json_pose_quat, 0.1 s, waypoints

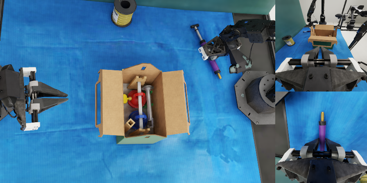R 169 -306 16, -1 -1 -100, -33 94 -1, 21. L -50 227 191, 11 -97 -24, -99 -11 0, 1. Camera -249 189 892, 29 -22 -93, -5 -98 21
{"right": {"position": [0.169, -0.306, 0.016], "rotation": [0.003, 0.170, -0.986, 0.004], "gripper": 0.021}, "left": {"position": [-0.050, 0.227, 0.191], "rotation": [0.412, 0.586, -0.525, 0.459], "gripper": 0.001}}

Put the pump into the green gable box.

{"right": {"position": [0.172, -0.304, 0.032], "rotation": [0.002, 0.174, -0.985, 0.002], "gripper": 0.000}, "left": {"position": [-0.050, 0.228, 0.191], "rotation": [0.413, 0.586, -0.526, 0.458]}}
